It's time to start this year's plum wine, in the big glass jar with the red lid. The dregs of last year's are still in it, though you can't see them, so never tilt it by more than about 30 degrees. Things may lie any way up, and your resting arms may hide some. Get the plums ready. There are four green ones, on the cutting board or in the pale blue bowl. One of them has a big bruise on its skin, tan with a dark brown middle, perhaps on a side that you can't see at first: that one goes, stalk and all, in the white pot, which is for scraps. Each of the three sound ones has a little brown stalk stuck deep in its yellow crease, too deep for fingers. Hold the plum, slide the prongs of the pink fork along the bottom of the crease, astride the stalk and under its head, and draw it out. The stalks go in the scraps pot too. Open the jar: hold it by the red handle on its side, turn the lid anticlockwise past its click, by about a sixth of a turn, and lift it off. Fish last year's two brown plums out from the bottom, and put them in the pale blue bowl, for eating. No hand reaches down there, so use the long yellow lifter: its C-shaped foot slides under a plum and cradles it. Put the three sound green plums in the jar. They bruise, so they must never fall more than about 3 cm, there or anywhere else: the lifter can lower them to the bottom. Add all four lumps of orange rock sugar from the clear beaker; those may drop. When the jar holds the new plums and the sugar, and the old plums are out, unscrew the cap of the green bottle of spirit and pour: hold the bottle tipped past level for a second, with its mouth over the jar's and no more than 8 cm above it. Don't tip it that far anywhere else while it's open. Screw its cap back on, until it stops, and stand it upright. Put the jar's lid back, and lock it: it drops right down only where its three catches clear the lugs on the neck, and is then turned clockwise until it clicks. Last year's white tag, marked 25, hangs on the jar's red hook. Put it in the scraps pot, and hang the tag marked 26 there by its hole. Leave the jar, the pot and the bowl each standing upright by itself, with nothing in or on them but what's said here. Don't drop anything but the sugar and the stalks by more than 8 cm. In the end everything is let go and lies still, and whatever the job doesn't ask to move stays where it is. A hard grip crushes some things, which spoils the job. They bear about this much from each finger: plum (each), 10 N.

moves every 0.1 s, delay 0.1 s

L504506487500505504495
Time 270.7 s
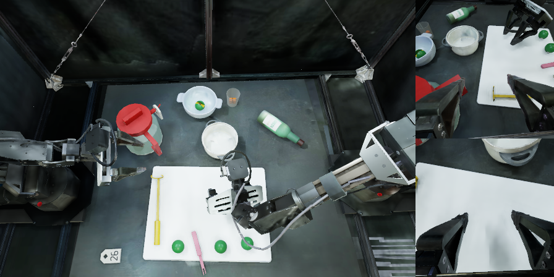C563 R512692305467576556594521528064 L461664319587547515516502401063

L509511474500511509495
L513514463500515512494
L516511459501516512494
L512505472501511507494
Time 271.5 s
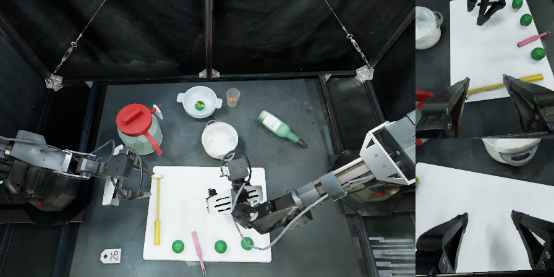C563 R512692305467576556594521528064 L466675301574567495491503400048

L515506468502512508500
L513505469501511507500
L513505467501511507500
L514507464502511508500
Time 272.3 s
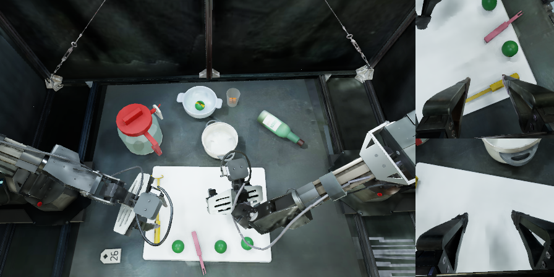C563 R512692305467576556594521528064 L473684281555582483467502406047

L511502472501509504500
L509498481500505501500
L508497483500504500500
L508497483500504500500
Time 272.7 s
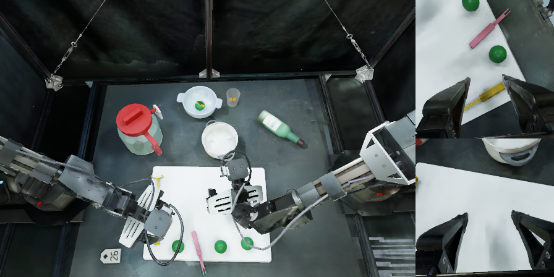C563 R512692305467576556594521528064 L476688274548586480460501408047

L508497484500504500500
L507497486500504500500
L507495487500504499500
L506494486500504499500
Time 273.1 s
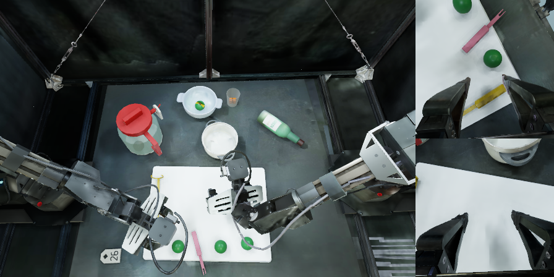C563 R512692305467576556594521528064 L477690271545587479457500410047

L506495486500504499500
L506495487500503499500
L505494490
L505492493
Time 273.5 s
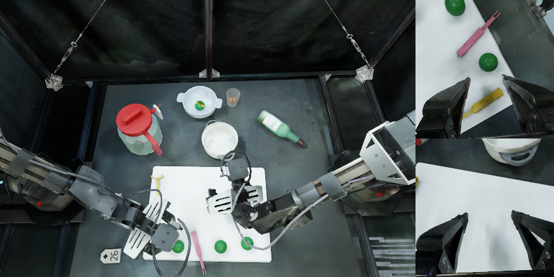C563 R512692305467576556594521528064 L478691268543588479455500411047

L505491494
L504492494
L504491494
L504491495
L504493496
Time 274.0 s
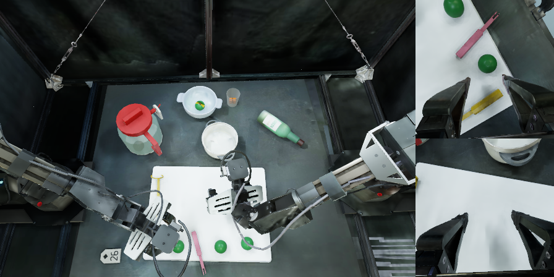C563 R512692305467576556594521528064 L478690267543588479454501411047

L502494497
L502495498
L501496499
L501498500
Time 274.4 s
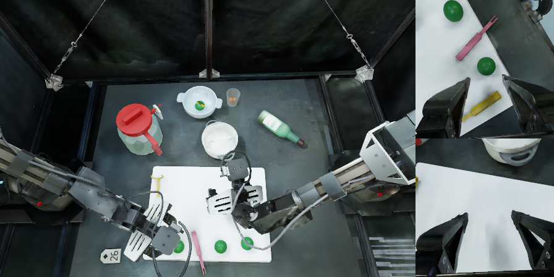C563 R512692305467576556594521528064 L479689267543587478454501411047

hold
hold
hold
R510489500500495495471 L503508497
R520479500500490489471 L506516494500501500500
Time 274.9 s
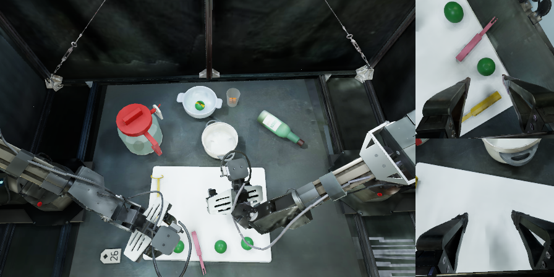C563 R513692305467576556594519529058 L479689267544587478454501411047

R523469499498487487483 L508522492
R523467499497487487500 L507524492
R522469498496486487500 L508523493
R521471497495486488500 L508522494
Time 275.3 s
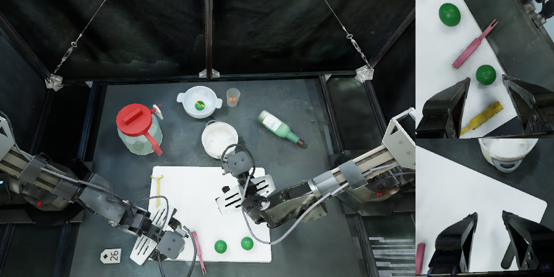C563 R521683305472582550589502545036 L482694264544587477453501412047

R519474496495485488500 L505515496
R517476495494484489500 L501509498
R514478494494484490500 L499506499
R512478493493484491500 L499505499
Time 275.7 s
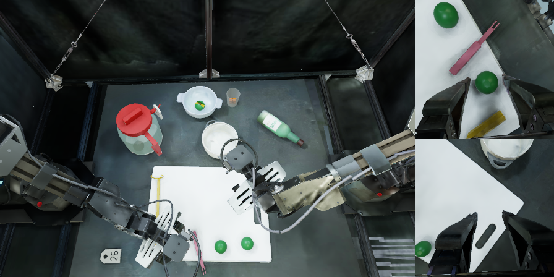C563 R528675305478589541577490563036 L484698263544587477453501412047

R509479492493483492500 L499504500500500501495
R506479492492483492500 L498505500500500502495
R503480490492483494500 L499504500500501501494
R501480490492483494500 L500502500500500501494
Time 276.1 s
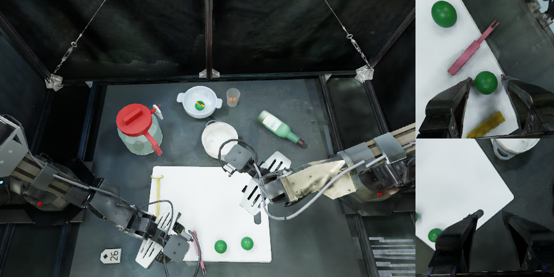C563 R534670303484594530558485580036 L484699263544587477453500412042

R499482489492482495500 L500501500500500500494
R498483490491482495500 L500500501500500500494
R496484489491482496500 L499501501500500500494
R495485489491482497500 L499501501500500500494
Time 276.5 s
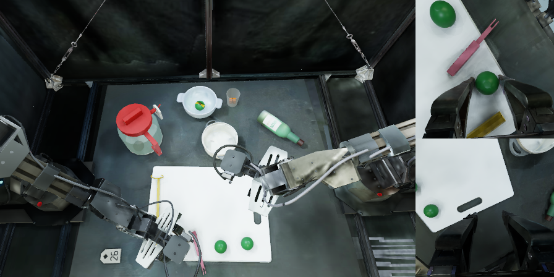C563 R536666301489598518535487593036 L484699263543587477452500412035

R494486488491482497500 L499487502500500500495
R493488488490482497500 L497473504500499500495
R492491488490482497500 L494465511500498500507
R491493488490482497500 L493463517500497499500
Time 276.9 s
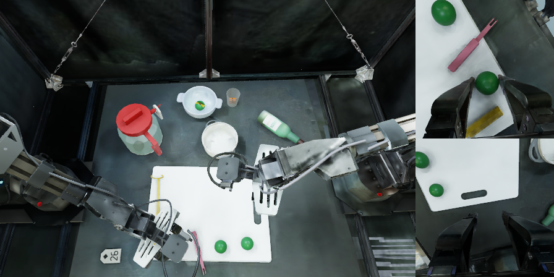C563 R535664298493600506511494599036 L482695263542588477453500412034

R490494488490483498500 L495468528500496499500
R489495488491483499500 L495474536500495500500
R490495490493488500500 L494483532500496500500
R490496490493489500500 L497487533500496501500
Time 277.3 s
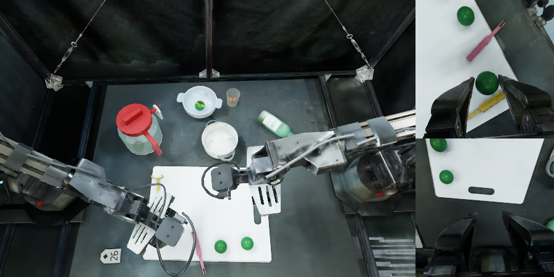C563 R534664296498600496488504599036 L481685272544587479456501410034

R489496490492488500500 L499487535500497501500
R489496490492488500500 L501487538500496501500
R488497490492489501500 L506487539500495500500
R488497490492488501500 L509488539500496500500
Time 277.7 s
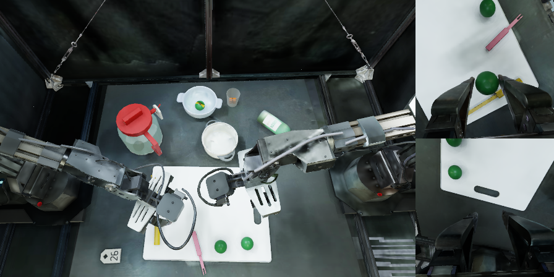C563 R532664293502599488473512596036 L481681284543588481459501409034

R488497490491488501500 L513486540499496500500
R487497490491488501500 L516487540499496499500
R486498490491488502500 L517489539499496500500
R486499490491488502500 L518493537499496500500
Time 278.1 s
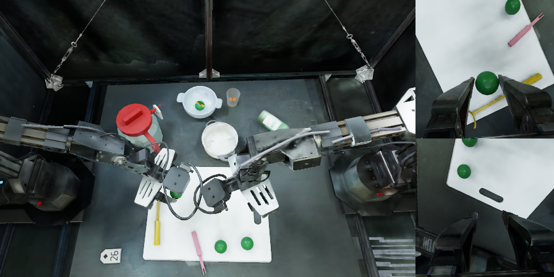C563 R529665291507598480458520589036 L484677298544588483462501407034

R486499490491488502500 L520495537500496500500
R486499489490488502500 L521496537500496500500
R486498489490489502500 L521497535500497501500
R485499489490489503500 L523498535499497501500
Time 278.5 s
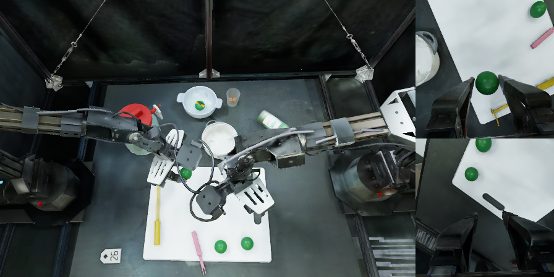C563 R526668289511596473445529578036 L490676311544588485466501406034

R485499490490488503500 L525499534499496500500
R485499490490489504500 L525500534500496500500
R485499490490489504500 L526501533500497500500
R484500490490489504500 L528503532500497500500
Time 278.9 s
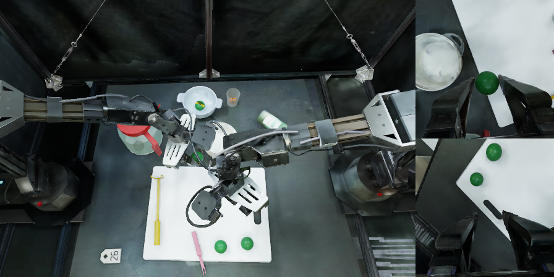C563 R523670287515592465434536566036 L498677323544589486469500405034

R484500490489489504500 L529503532500497499500
R484500490489489505500 L530504530500496499500
R484501490489489505500 L532505529500496499500
R484500490489490505500 L532506527500496499500
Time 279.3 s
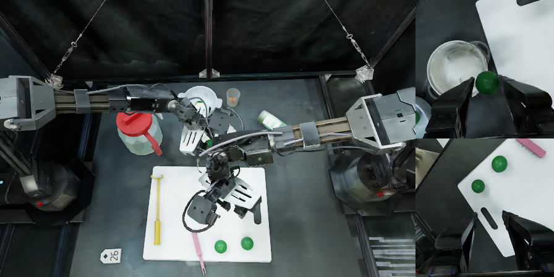C563 R519673284519589458424540551036 L508680334544589488473501404034

R481501489487488507500 L530507524500497500500
R479503487485486508500 L529507521500496500500
R477504487484486509500 L519502514
R477505488484486509500 L509497507
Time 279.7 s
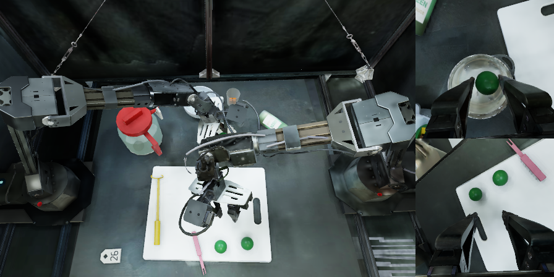C563 R514677281522583449415542531036 L517684341543589490476500403034

R476505488483486510500 L503494503
R476506488483486511500 L502493503
R476506488483487512500 L502493503
R476505488484488512500 L502493503
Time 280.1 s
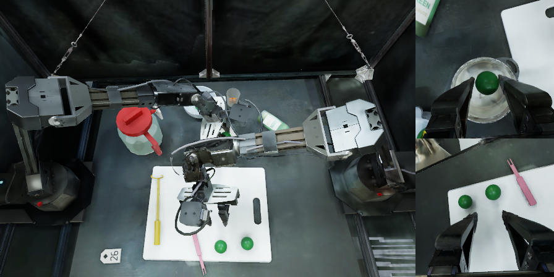C563 R507683277525575439407537506036 L519685342543590490476500403034

R476505489484489513500 L501495503
R476505489484489514500 L501496502
R477504490485490514500 L501497500
R479502491486492512500 L501496500
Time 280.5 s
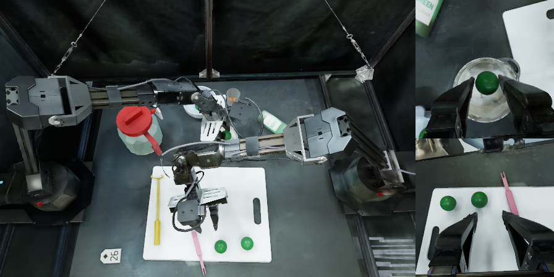C563 R500689274527567430404524486036 L519684343544589490477500403034

R481498492488494511500 L500497500
R486494494492497508500 L500497500
R488493495494497507500 L500498500
R488492495494497507500 L500498500
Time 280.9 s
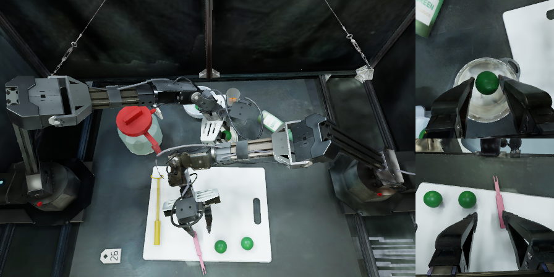C563 R496692272527561425404513477036 L519684343544589490477500403034

R489494495494497507500 L500498500
R489493495494498507500 L500498500
R488493496494498507500 L500498500
R488493496494498507500 L500498500
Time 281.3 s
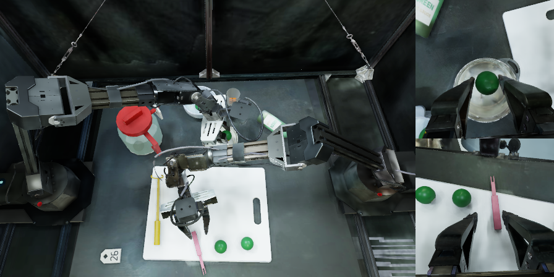C563 R494694271527559424404507472036 L519684343544589490477500403034

R490491496495499506500
R492489496496500504500
R493488497497501503500
R494488498497500503500
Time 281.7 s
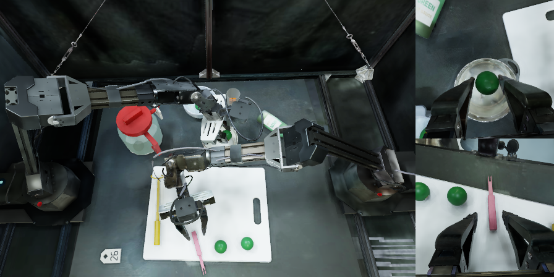C563 R492695270526557422405503470036 L519683343544589490477501403034

R494487498498500503500
R494487498498501503500
R496489498
R497492499
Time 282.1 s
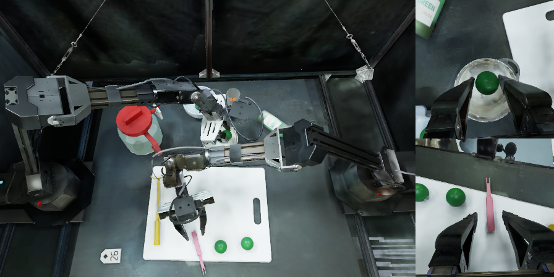C563 R492694270526556421405502470036 L519683343544589490477501403034

R498493500
R498493500
R498494500
R499497499
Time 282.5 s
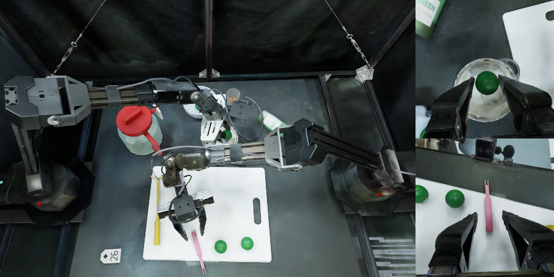C563 R491693270525556421404501470036 L519683343544589490477501403034

hold
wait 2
R502504494 L500510500
R504508488 L500520500
R506512484 L499530500
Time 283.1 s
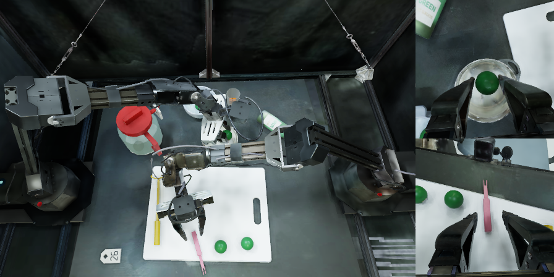C563 R490693270523556421404499471036 L519684343545589491478501403034

R509515479 L498538499
R509518480 L497541499
R509519482 L497539499
R508520488 L497529499
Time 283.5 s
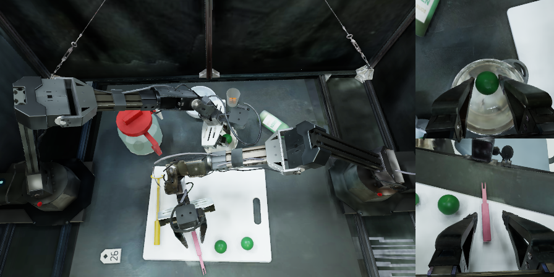C563 R491696265522557421404498472036 L520691343547588491477502403034

R507521493499499497500 L496521499
R507519495499499496500 L496515499499501502514
R507517497500499496500 L496514499499501502512
R506514497500499497500 L496514499499500503507
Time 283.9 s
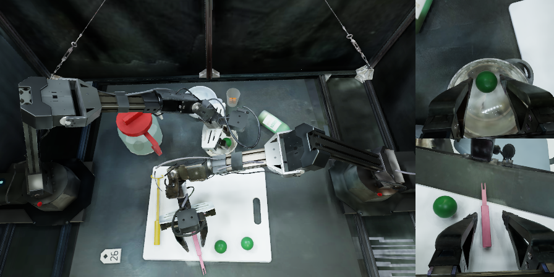C563 R492698263522556420404498472036 L520694343547588491477502403042

R506513497500499497500 L496513499499500503500
R506514497500499497500 L497510498
R506514497500499497500 L498506498
R505510497500499498465 L499488498
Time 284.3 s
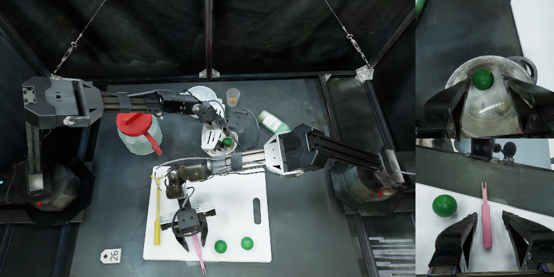C563 R492700263523556420404498471036 L519697343545589490477501403046

R504506497500499498465 L499472498
R504503498500499499479 L501471499
R502503500500500499489 L506457503502501498500
R502503500501500499489 L506450505503502499500
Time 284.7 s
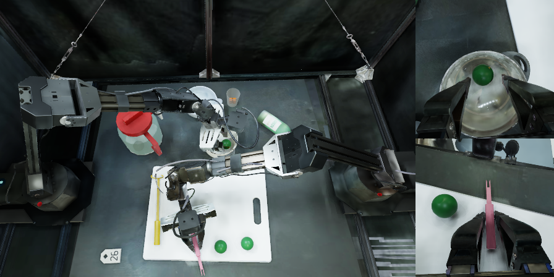C563 R493701263524555420404499471012 L517695342541590489477498403046

R502503500501500499489 L505446506503502499500
R502502500 L500448514505504503500
R502502500 L494452523507505508500
R502502500 L489460533508506511500
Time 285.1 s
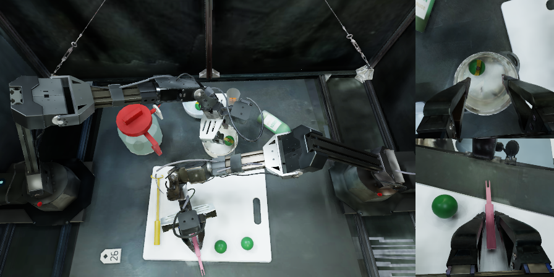C563 R493701263524555420404499471012 L516682344535593489473499404046

R502502500 L486470539508505512500
L489483532506503509500
R501494500 L488491531506504509500
R501488500 L487495534506506510500
